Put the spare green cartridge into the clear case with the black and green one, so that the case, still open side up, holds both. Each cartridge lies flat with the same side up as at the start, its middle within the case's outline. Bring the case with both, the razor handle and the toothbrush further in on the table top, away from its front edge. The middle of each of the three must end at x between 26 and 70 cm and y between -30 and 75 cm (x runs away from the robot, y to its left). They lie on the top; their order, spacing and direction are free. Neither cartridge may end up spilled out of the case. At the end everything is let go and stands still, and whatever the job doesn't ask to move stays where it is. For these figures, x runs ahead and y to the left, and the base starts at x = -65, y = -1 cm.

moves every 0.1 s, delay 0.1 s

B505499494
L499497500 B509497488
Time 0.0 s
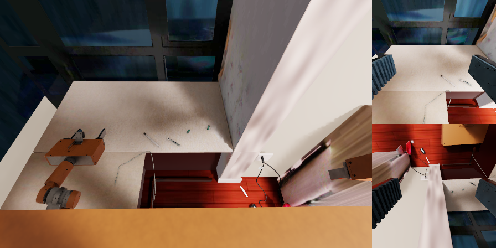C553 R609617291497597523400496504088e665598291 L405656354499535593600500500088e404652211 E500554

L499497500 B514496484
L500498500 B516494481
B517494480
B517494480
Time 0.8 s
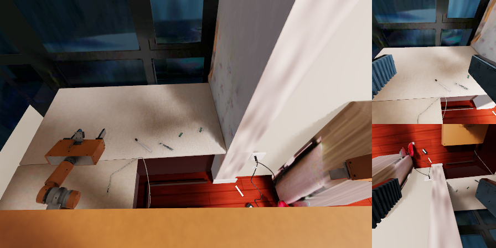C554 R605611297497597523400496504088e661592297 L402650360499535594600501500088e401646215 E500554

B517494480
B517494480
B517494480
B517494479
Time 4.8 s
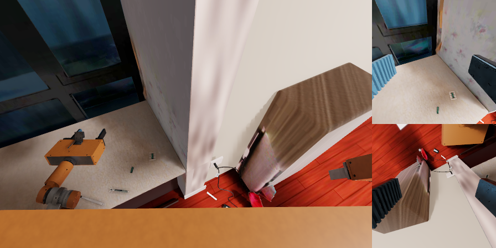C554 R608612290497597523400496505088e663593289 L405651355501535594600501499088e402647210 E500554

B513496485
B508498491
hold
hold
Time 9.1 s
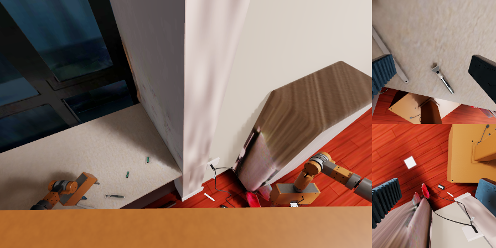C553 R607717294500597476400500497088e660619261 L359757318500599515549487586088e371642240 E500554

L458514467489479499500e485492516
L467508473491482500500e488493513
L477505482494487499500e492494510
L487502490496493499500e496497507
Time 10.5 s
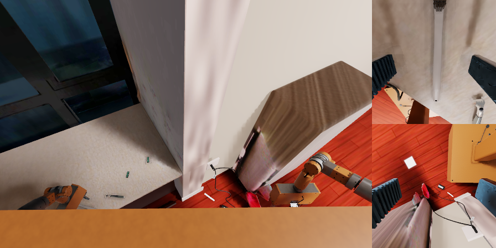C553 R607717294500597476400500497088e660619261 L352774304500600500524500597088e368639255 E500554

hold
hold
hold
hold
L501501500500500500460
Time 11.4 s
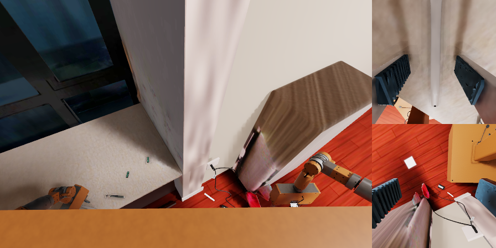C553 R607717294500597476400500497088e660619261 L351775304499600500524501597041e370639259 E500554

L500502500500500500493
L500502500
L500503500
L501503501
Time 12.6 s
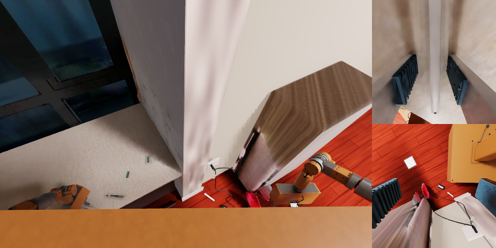C553 R607717294500597476400500498088e660619261 L352778305499600500525500597034e373639265 E500554

Le499500498
L500500500500500500494
L500499500500500500494
L500499499500500500475
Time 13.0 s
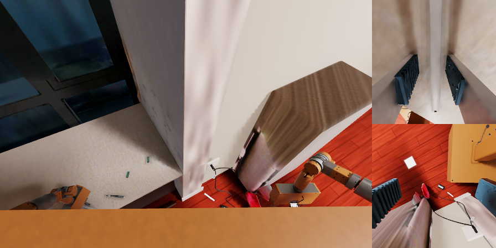C553 R607717294500597476400500497088e660619261 L352777305500600500525500597025e373639264 E500554

L500500499500500500476
L500500500500500500486
L500500500500500500495
L500500500500500500495
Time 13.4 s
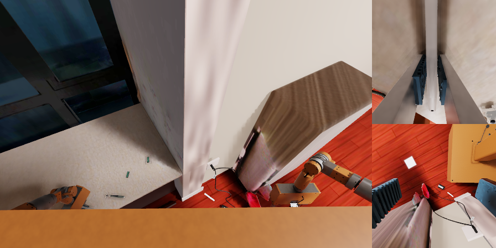C553 R607717294500597476400500497088e660619261 L352777304499600500525501597012e372639263 E500554

L500500500500500500495
L500493500
L500486500
L498478498
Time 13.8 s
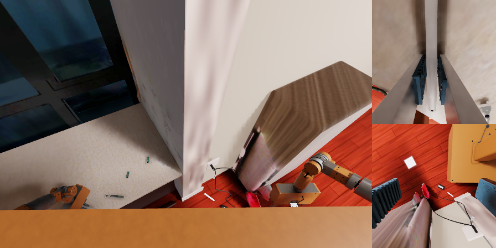C553 R607717294500597476400500497088e660619261 L353774305500600500525500597012e368639258 E500554

L499471498
L484469511
L471470524
L466469531
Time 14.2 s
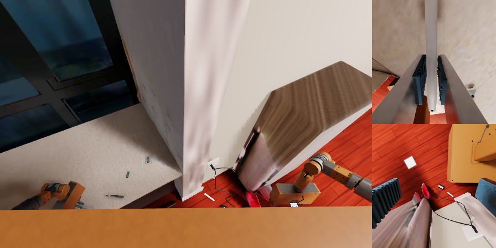C553 R607717294500597476400500497088e660619261 L345760310500600499525501597012e359635253 E500554

L467469532
L481482519
L495495506
hold
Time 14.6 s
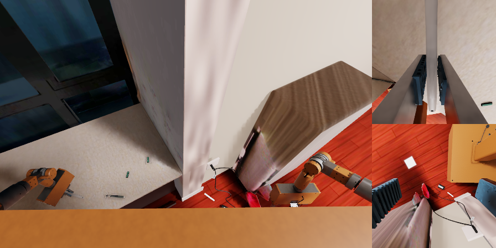C553 R607717294500597476400500497088e660619261 L337753317499600500525500597012e355631258 E500554

hold
hold
L492506508
L484511515
L481512522
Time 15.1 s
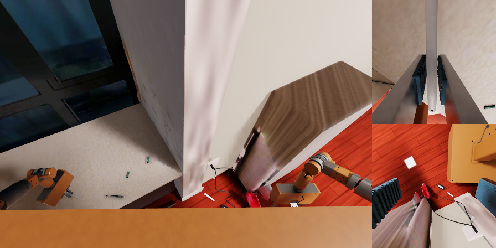C553 R607717294500597476400500497088e660620261 L334756319499600499525501597012e358630267 E500554

L480513524
L483508526503498502490
R500503501 L489508518500499499490
L496506505498500497490
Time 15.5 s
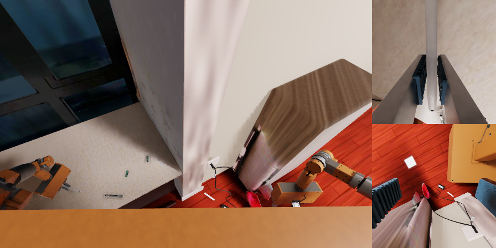C553 R612715293500597476400500498088e665620259 L333757331499600501526499597012e368626288 E500554

R500497500 L488508510501500501490
R500493500 L488508511500500500490
R500493500 L488510511500500500490
R501493500 L488509511500500500490
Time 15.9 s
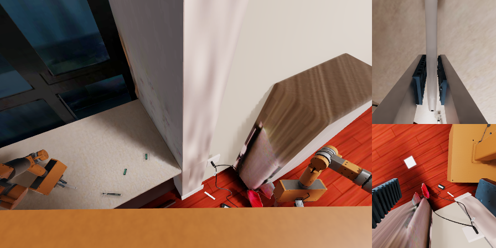C553 R614707292500597476400500498088e669618259 L330751331499600501525499597012e368623288 E500554

R501492499 L487510512501500501490
R501492499 L489509512499500499490
R501491500 L496505504498500498490
R501490499 L488508511501500501490
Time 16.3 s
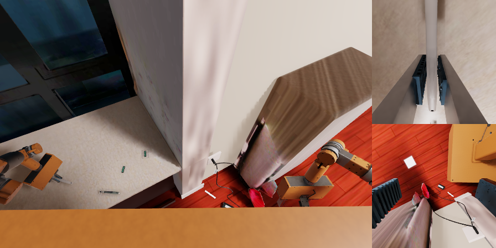C554 R607694290500597476400500498088e665611257 L319740331500600500525500597012e358615287 E500554

R500490499 L489508510500500500490
R500491500 L488509511501500501490
R501491499 L488509512499500499490
R501492499 L488510511501500501490
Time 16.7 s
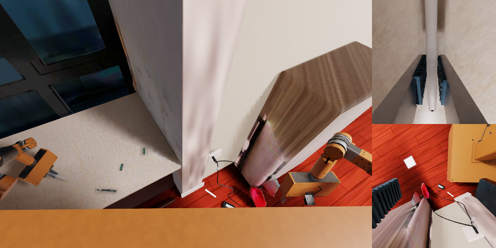C554 R608689292500597476400500499088e667614259 L317739341499600501526499596012e357616294 E500554

R500491499 L489508510500500500490
R501491499 L496506504497500497490
R501491500 L496504504
R501490499 L491510509501500501490
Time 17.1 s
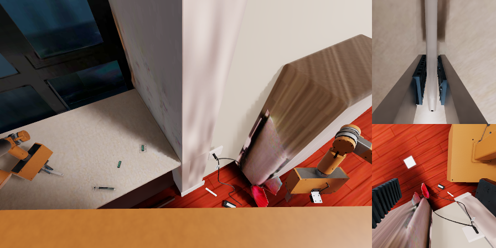C555 R608681290500597476400500498088e669613260 L313733337500600501525499597012e355613290 E500554

R501489499 L492510509500500500490
R501491500 L491513508501499501490
R501492499 L491511508501499500490
R501492499 L497506503498500497490
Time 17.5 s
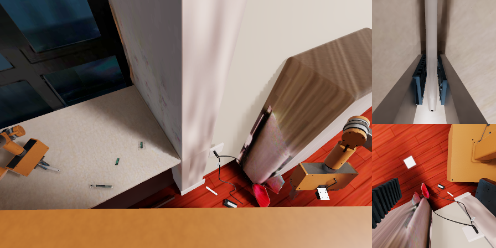C554 R606674293500597476400500498088e668611265 L308730344499600501524499597012e352611295 E500554

R501491499 L498504502
R501490499 L499506501
R501488499 L500503500499500500521
R500491500 L499501501499500500521
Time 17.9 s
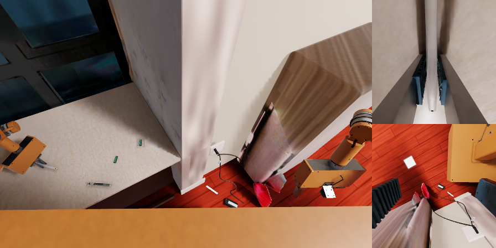C554 R608664293500597476400500498088e670606265 L309722346501600500525500597018e353605296 E500554

R500493499 L500500501500500500514
R500496500
R500495499
R500497499
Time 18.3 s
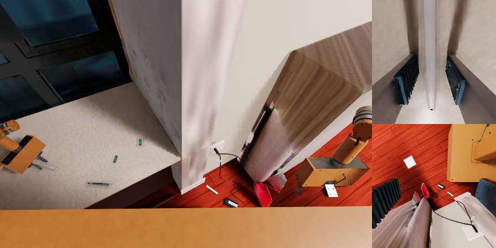C553 R607660292500597476400500498088e669604266 L309719345501600499525500597032e352603296 E500554

hold
L498494502501500500514
L496488503500500500514
R500498499 L493479506500500500506
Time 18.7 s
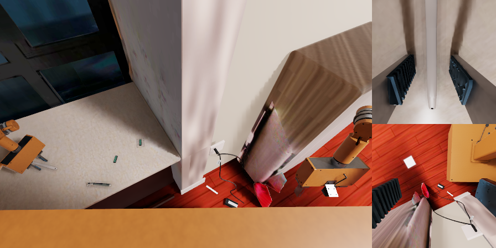C553 R607659292500597476400499498088e669604266 L308717345501600499525500597046e351602296 E500554

L491474511
L489471512e481491489
L489470512e483489492
L492482506e490494495
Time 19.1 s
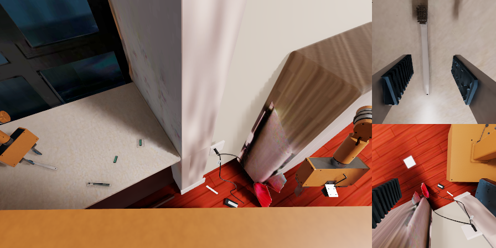C553 R607660292500597476400499498088e669604266 L303706350501600500525500597046e348598296 E500554

L498495502e494500495
Le495503494
Le495502495
Le496502495
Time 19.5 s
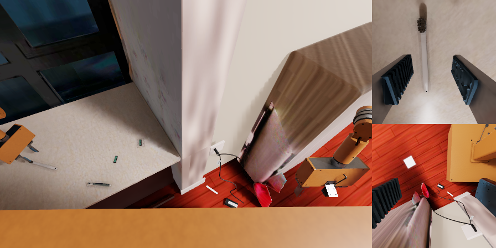C553 R607660292500597476400499498088e669604266 L303705351501600500525500597046e347596296 E500554

Le496502495
Le496502496
Le496502496
L501500500e500500500
L506502501499500500500e501503498
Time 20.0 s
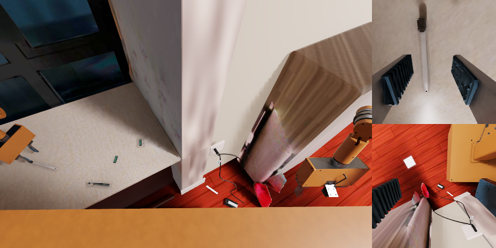C553 R607660292500597476400499498088e669604266 L303705351501600500525500597046e347597295 E500554

L512504502e501506497
L518506503498500500500e499510492
L522508500497501501500e502512493
L529508502497501501500e500515488
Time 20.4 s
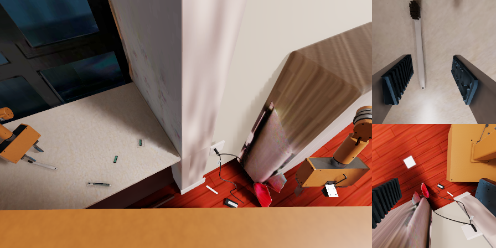C553 R607660292500597476400499498088e669604266 L310707352500600497525503597046e347601293 E500554

L533511498497501501500e502516488
L538511497497500501500e502518485
L543510493497500501500e502519484
L547509491498500501500e501519481
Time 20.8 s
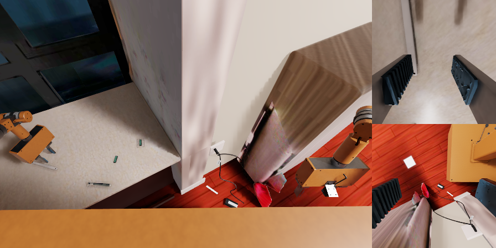C553 R607660292500597476400499498088e669604266 L326711351498600493524507597046e347608286 E500554

L548508487498500501500e502519480
L550506483498499501500e502519478
L552504480499498502500e502519476
L552501478500498501500e501518475
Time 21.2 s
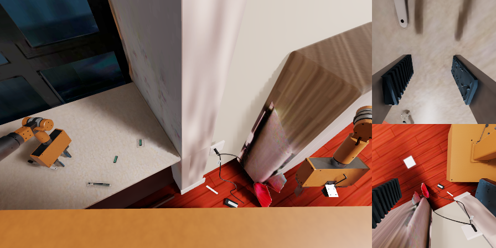C553 R607660292500597476400499498088e669604266 L351713344495599490521510597046e348617276 E500554

L552498475501497500500e501517474
L550494473502496500500e501515473
L547491472502496500500e501514474
L543489472503496500500e501512476
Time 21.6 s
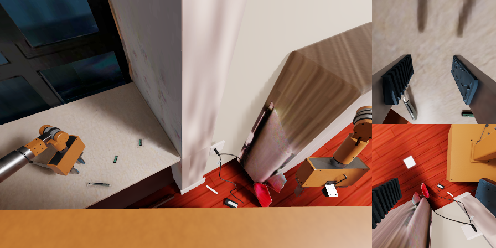C553 R607660292500597476400499498088e669604266 L369710335495600493515508599046e349623267 E500554

L540488473503495499500e501510476
L535487474503495498500e501509479
L530486478503496498500e501507480
L525487480502496498500e501505484
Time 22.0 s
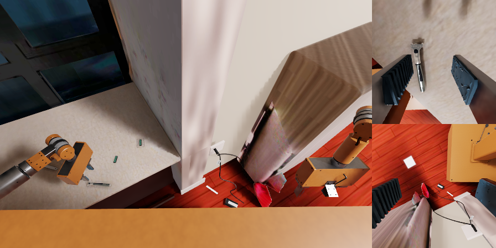C553 R607660292500597476400499498088e669604266 L385705324497600498508503600046e349627258 E500554

L520488484502496498500e500504487
L513491487501497498500e500503489
L508495492e500501494
L503498497e500500498
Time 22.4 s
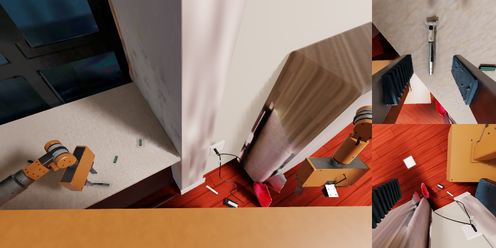C553 R607660292500597476400499498088e669604266 L391701319500600499503501600046e350629254 E500554

hold
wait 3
L501505500
L501511500
L501519498
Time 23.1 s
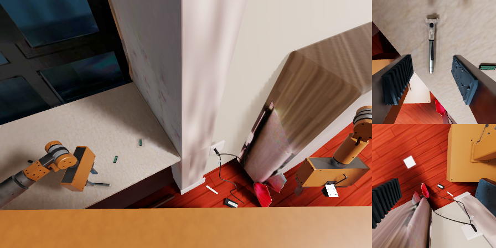C553 R607660292500597476400499498088e669604266 L391704319500600500503500600046e351630253 E500554

L501525498501501500500
L501527498
L501527497
L501522498
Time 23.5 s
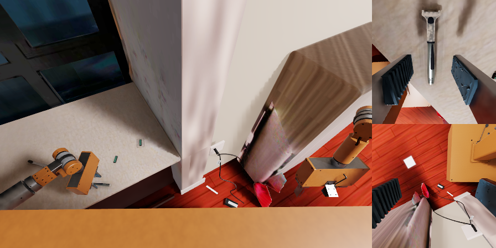C553 R607660292500597476400499498088e669604266 L392716319500600501504499600046e353632251 E500554

L501517499
L500509500
L500503499
L500501500500500500460
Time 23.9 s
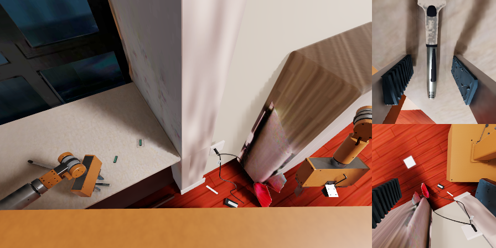C553 R607660292500597476400499498088e669604266 L392719319500600500504500600041e355633251 E500554

L500500500500500500460
L501500500500500500471
L501500500500500500483
L500499500500500500495
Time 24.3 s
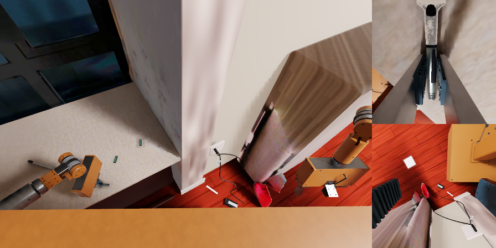C553 R607660292500597476400499498088e669604266 L392720319500600500504500600011e355633251 E500554

L500499500500500500495
L500500500500500500495
L500493500
L500485500
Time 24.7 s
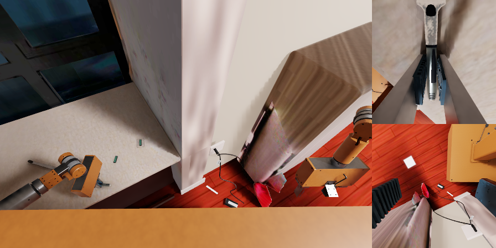C553 R607660292500597476400499498088e669604266 L392718318500600500504500600012e354633251 E500554

L500477500
L500470501
L485468513501507500490
L470468525501513500490
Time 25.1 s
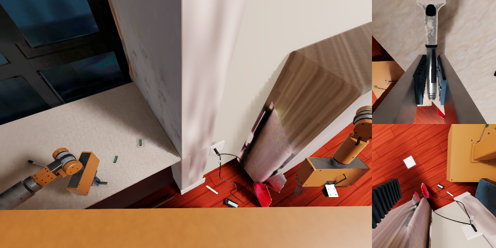C553 R607660292500597476400499498088e669604266 L391707320501600500509500600011e350629254 E500554

L464467530500513501490
L465468530500513501490
L479481518501507501490
L494494505
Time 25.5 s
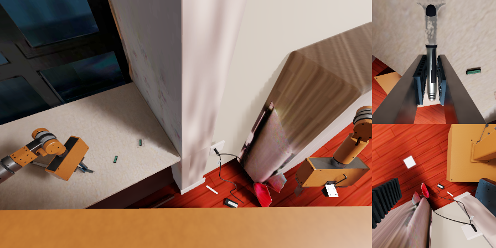C553 R607660292500597476400499498088e669604266 L377695331499600501526500597011e342619261 E500554

hold
hold
hold
L499501501500501500490e500499501
L497505504499503499490e501498504
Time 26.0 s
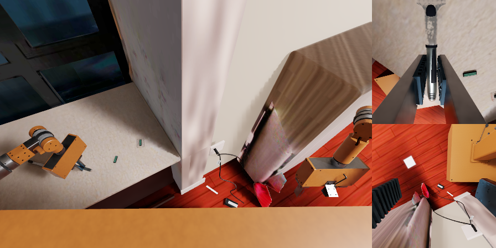C553 R607660292500597476400499498088e669604266 L377696331499600500527500596011e342618262 E500554

L494509509498505499490e502498509
L490512514498507500490e503497513
L488515517498510499490e503495516
L485517519498511499490e503494518
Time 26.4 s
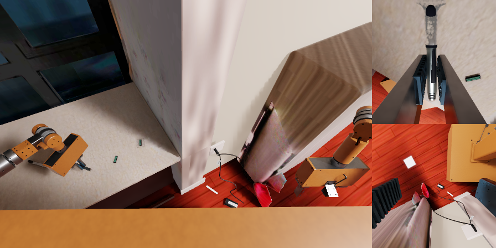C553 R607660292500597476400499498088e669604266 L372703337501600496540503592011e343617268 E500554

L481517522499511499490e504493520
L478516524499511499490e504491522
L474514525500511499490e505490523
L472511526501512499490e505489523
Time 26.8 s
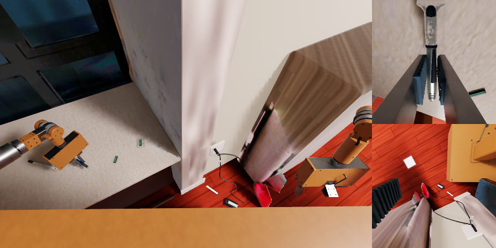C553 R607660292500597476400499498088e669604266 L363709345502600495554503584011e344614276 E500554

L470509524501511500490e506488523
L469506524501510500490e506488523
L469503522502509500490e506487521
L470500520502508501490e504487518
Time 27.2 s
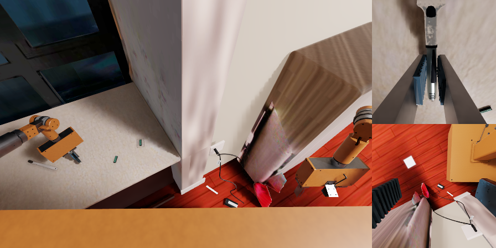C553 R607660292500597476400499498088e669604266 L350713355502600497567501574011e346609285 E500554

L472499516502507502490e504489516
L477497514502505501490e503490512
L483497509501504501490e503492510
L491498506e501496505
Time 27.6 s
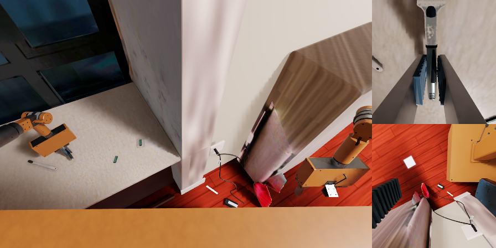C553 R607660292500597476400499498088e669604266 L340712360500600499574501568012e348605290 E500554

L497499502e500498501
hold
hold
hold
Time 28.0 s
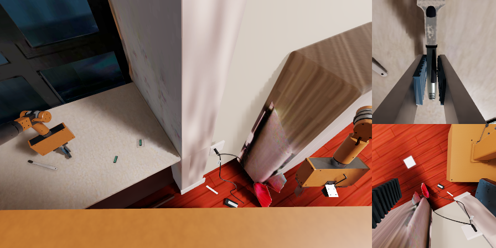C553 R607660292500597476400499498088e669604266 L339713361500600499574501567012e350605292 E500554

hold
L500506501
L500513502
L501515501
L502515501501500500490
L501510500
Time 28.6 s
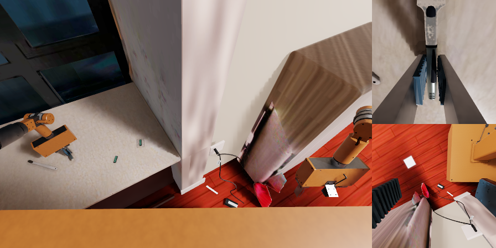C553 R607660292500597476400499498088e669604266 L339718362499600500574500567012e352607294 E500554

L501504500
L500501500500500500518
L500500500500500500518
L500500500500500500511
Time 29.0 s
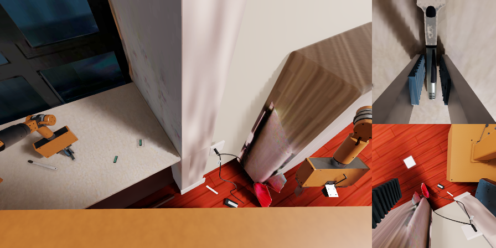C553 R607660292500597476400499498088e669604266 L339720362499600500574500567028e354607294 E500554

hold
hold
hold
L500492500
L500485500
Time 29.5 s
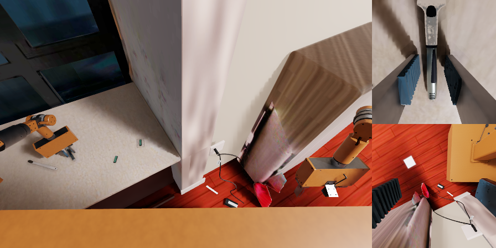C553 R607660292500597476400499498088e669604266 L340719362500600500574500567028e352606294 E500554

L499477499500500500510
L499470500500500500510
L516468497500507500500
L536469494500513500500
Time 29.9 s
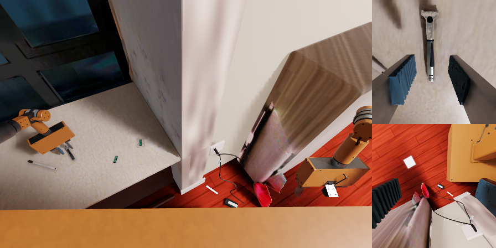C553 R607660292500597476400499498088e669604266 L342706362500600500577500564038e346603290 E500554

L523484496500508500500
L503497499
L498499499
hold
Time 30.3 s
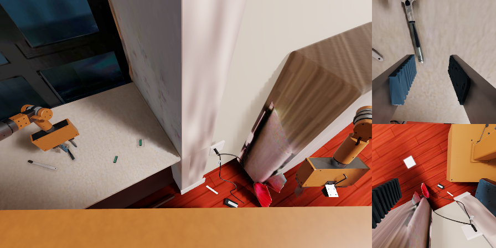C553 R607660292500597476400499498088e669604266 L349702361500600500581500558038e342602287 E500554

hold
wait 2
L518506498499506500500e506507501
L561518491497522500500e522526502
L605525484497536500500e540544500
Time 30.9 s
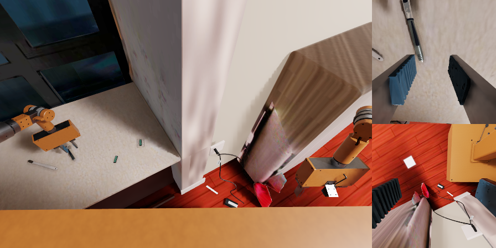C553 R607660292500597476400499498088e669604266 L365707358498600498592503538038e350610287 E500554

L624522480499541499500e550551497
L613511481502536498500e548545493
L575503487502521497500e532528493
L529501494501507498500e513510497
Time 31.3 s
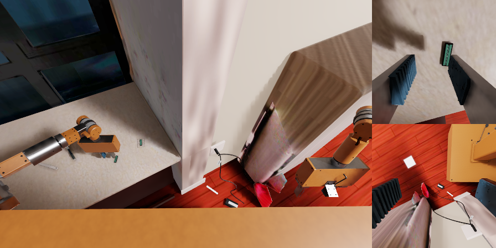C553 R607660292500597476400499499088e669604266 L404712352500600499600500496038e363623286 E500554

L504500499
hold
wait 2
L498507501500501500500e503502500
L494522503500503500500e509506499
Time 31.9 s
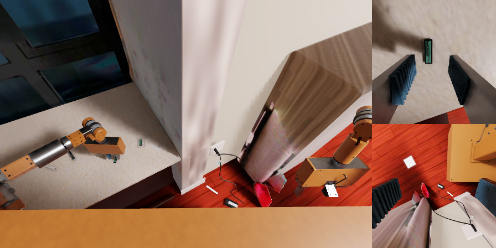C553 R607660292500597476400499498088e669604266 L404714353500600500600500494038e366625285 E500554

L491525502e509506498
L497512500e505503500
hold
hold
